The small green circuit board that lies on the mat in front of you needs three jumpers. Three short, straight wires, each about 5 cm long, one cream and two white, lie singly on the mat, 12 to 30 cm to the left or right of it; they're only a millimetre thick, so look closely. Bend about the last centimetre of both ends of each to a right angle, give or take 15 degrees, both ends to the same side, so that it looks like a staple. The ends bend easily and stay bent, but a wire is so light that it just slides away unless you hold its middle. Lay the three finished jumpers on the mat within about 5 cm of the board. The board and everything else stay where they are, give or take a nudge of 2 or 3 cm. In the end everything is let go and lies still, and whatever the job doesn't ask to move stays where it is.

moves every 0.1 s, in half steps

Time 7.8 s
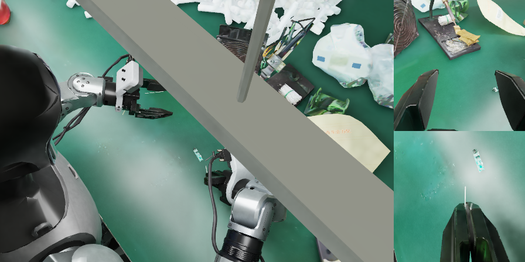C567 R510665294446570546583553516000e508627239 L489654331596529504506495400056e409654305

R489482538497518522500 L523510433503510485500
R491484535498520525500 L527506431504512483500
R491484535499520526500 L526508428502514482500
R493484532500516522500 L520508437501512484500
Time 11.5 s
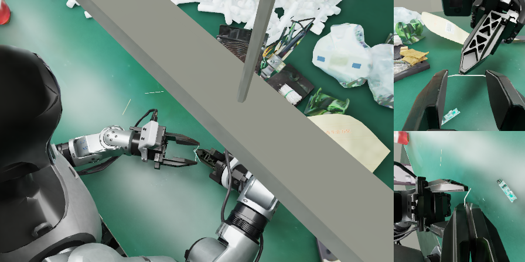C567 R504664304435548559553584490000e507629249 L504663306599503488488501401037e411655295

L506510499
L503504499
hold
hold
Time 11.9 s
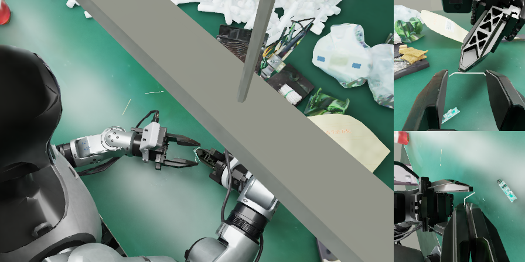C567 R504664304435548559553584490000e507629249 L504664306599504488488501401037e412655295

L500502500500500500489
L500502500500500500489
L500500500500500500494
hold
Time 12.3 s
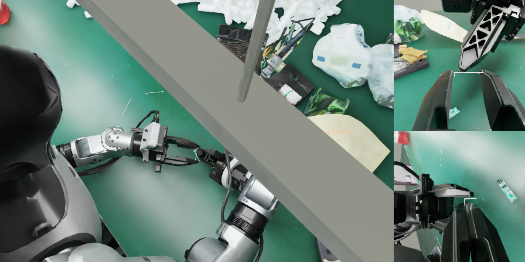C567 R504664304435548559554584490000e507629249 L504664305599504488488501401027e412655295

hold
hold
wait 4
L500500500500500500509
L500500500500500500509
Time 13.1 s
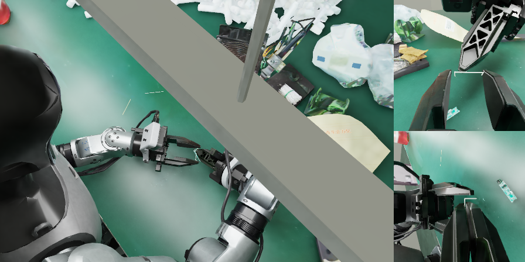C567 R504664304435548559554584490000e507629249 L504664306599504488488501401032e412655295

L500500500500500500506
hold
hold
hold
hold
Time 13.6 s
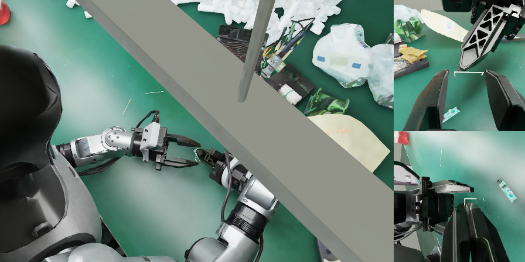C567 R504664304435548559554584490000e507629249 L504664306599504488488501401036e411655295

R503506499 L478482504500500500520
R506510499 L454464508500500500520
R506510499 L460466507500500500510
R503522495501496481500 L456474519
